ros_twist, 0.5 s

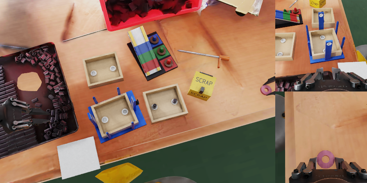R 387 -482 12, 5 42 -91, 99 -13 0, 39. L 445 292 171, -2 -64 -76, -100 3 0, 20. Camera 210 80 837, 34 -9 -94, -27 -96 0

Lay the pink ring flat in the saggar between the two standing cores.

right_twist: {linear: {x: 0.012, y: 0.095, z: 0.119}, angular: {x: 0.00, y: 0.00, z: 0.00}}
right_gripper: {position: 0.000}
left_twist: {linear: {x: 0.104, y: -0.130, z: -0.069}, angular: {x: 0.25, y: -0.01, z: 0.01}}
left_gripper: {position: 0.020}
